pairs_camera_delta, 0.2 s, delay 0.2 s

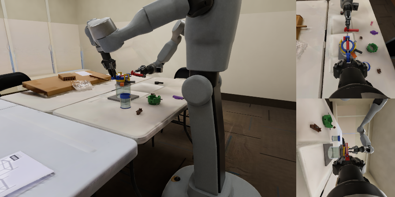R -92 -172 1329, -57 27 -78, -2 -95 -31, 19. L -209 -132 1174, 23 80 55, 83 13 -55, 18. Camera 371, 0 -96 -29

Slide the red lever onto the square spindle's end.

R: position x=-11 y=+1 z=-9 rotation rx=-1.2 ry=-0.6 rz=+1.2 grip=-19 | L: position x=+0 y=+3 z=-1 rotation rx=-0.4 ry=-0.7 rz=-0.8 grip=-18
